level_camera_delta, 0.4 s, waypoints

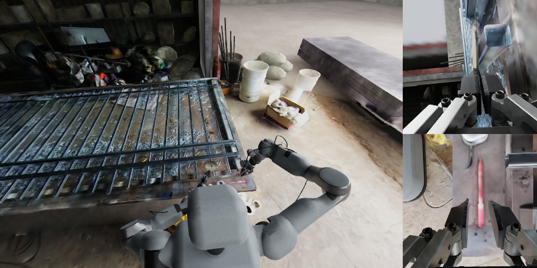R 254 1017 590, -34 94 -3, -9 0 100, 24. L 25 1076 651, 42 8 90, -4 100 -8, 3. Camera 1153, -2 71 70, 100 3 0

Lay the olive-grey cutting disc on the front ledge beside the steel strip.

R500500500500500500501 L496483495499500500497
